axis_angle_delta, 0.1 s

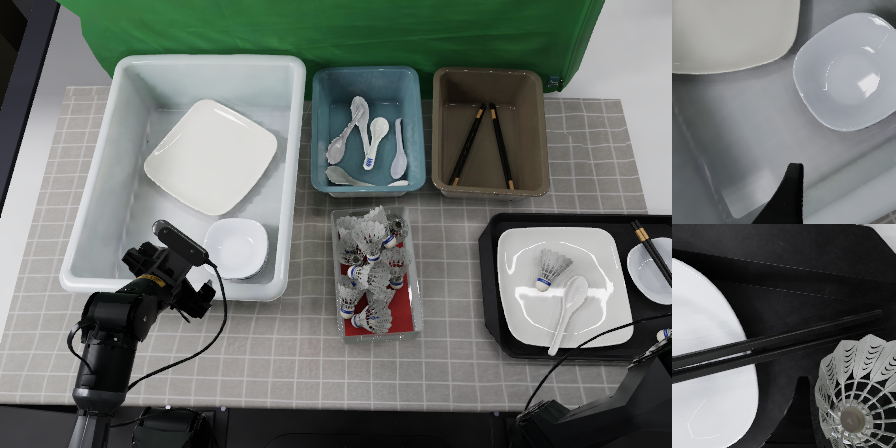R 180 -599 71, -3 -5 -100, -99 -14 4, 61. L 236 277 218, 53 -3 -84, -53 -79 -30, 78. Camera -16 -5 1016, 38 5 -92, 2 -100 -4

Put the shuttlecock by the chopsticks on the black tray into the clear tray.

right position: 0.3 1.1 3.7; rotation: -0.81 -0.53 0.25 5.9; gripper: 5.9
left position: 0.0 0.0 0.0; gripper: 7.8
